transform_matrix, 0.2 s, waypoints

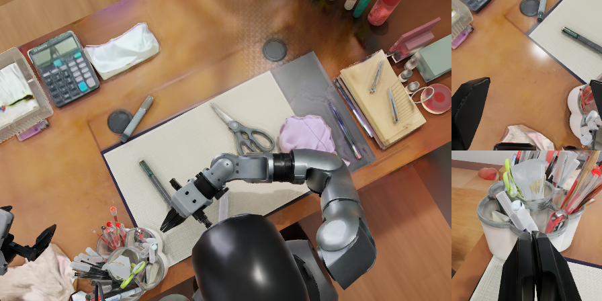R 164 121 114, -31 92 -24, 95 32 -1, 0. L 264 315 231, 45 -48 -75, -73 -68 0, 81. Camera 107 15 944, 18 -8 -98, -42 -91 0
right matrix: -0.069 0.948 -0.312 0.164 0.234 0.320 0.918 0.121 0.970 -0.010 -0.244 0.114; gripper: 0.000
left matrix: 0.515 -0.731 0.448 0.264 -0.548 -0.683 -0.483 0.315 0.658 0.003 -0.753 0.231; gripper: 0.081

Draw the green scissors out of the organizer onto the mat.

right matrix: -0.091 0.951 -0.296 0.149 0.290 0.310 0.906 0.122 0.953 -0.003 -0.304 0.110
left matrix: 0.516 -0.730 0.449 0.264 -0.549 -0.684 -0.481 0.315 0.658 0.002 -0.753 0.231; gripper: 0.082
